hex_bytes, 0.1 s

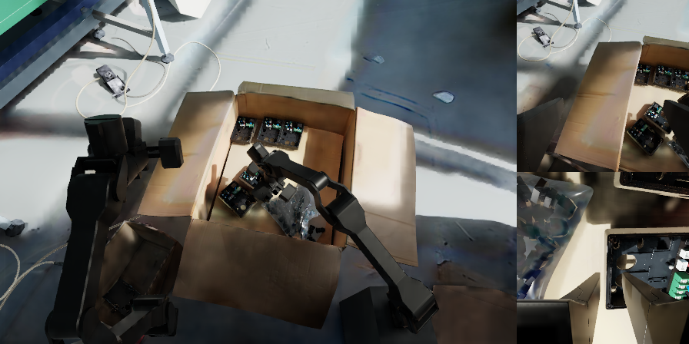R 22 1012 500, -5 98 19, -78 -15 61, 19. L -266 580 394, -2 62 79, 100 -2 4, 86. Camera 1061, -2 88 48, 100 2 0

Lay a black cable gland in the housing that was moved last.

7EB79E6F583280A7F7C64800800800800800800000
